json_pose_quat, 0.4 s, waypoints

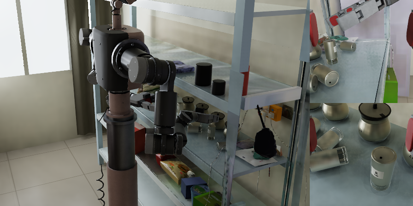R 468 -28 137, 67 66 -35, 69 -73 -5, 106. L 322 181 152, 28 -96 10, -95 -29 -11, 106. Base. Camera -512 -1553 869, 38 86 -34, 91 -41 0
{"right": {"position": [0.468, -0.028, 0.137], "rotation": [0.231, -0.768, -0.290, -0.523], "gripper": 0.106}, "left": {"position": [0.322, 0.181, 0.152], "rotation": [0.410, 0.514, -0.433, 0.617], "gripper": 0.106}, "base": [0.000, 0.000, 0.000]}

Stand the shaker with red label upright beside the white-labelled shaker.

{"right": {"position": [0.463, -0.007, 0.133], "rotation": [0.232, -0.767, -0.306, -0.514]}}
